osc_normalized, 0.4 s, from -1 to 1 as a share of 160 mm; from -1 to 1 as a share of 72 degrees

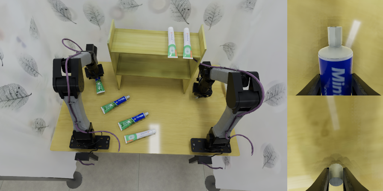R 296 -284 27, -1 2 -100, -20 -98 -2, 16. L 407 337 39, 17 5 -98, 32 -95 1, 34. Camera -177 41 924, 46 0 -89, 3 -100 1

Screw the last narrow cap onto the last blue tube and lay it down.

[-0.159, 0.030, 0.195, 0.123, -0.273, 0.170, 0.98, -0.653, -0.252, 0.124, -0.014, -0.099, -0.429, 0.71]
